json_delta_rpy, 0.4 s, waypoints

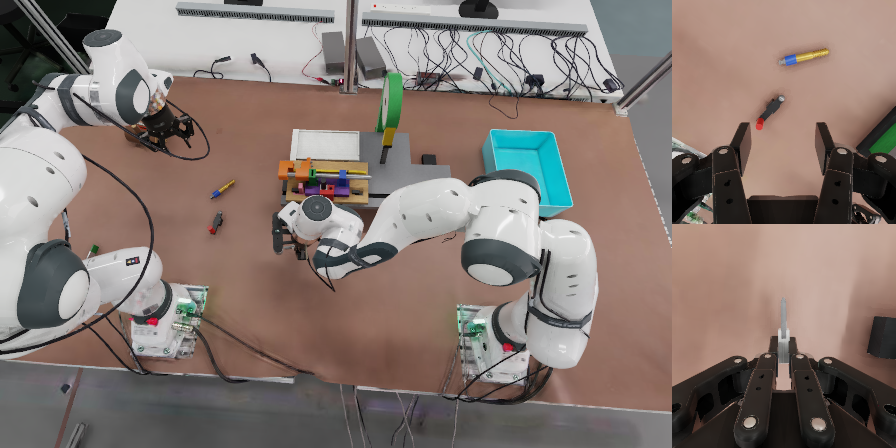R 216 124 62, 7 23 -97, 98 16 10, 10. L 396 461 320, 1 0 -100, 58 -81 1, 52. Camera -163 -22 1113, 41 2 -91, 7 -100 1

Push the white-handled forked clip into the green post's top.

{"right": {"position": {"x": 32.4, "y": -10.3, "z": 76.5}, "rotation": {"roll": -10.9, "pitch": -18.9, "yaw": 22.9}, "grip": 0.00}, "left": {"position": {"x": 0.4, "y": -0.5, "z": 0.0}, "rotation": {"roll": 0.1, "pitch": 0.2, "yaw": -0.2}}}
